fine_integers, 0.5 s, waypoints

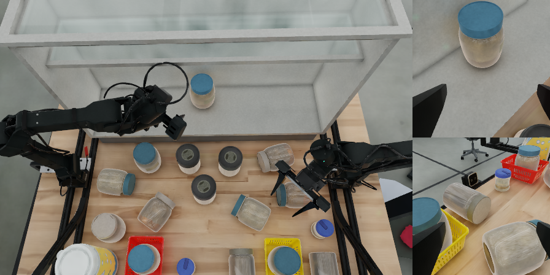R -112 -226 171, -63 69 -35, 75 67 -4, 80. L 160 108 251, 59 -48 -65, -65 -76 -4, 79. Camera -300 -21 1051, 41 3 -91, 1 -100 -2
-11184,-22588,17079,-8251,-17803,-5246,7980,16009,10786,25084,24663,-9454,11608,7940

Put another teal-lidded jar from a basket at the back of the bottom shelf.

-22689,-24161,12818,-2323,-20627,-1448,7980,3839,23678,26017,18986,-15202,9215,7976
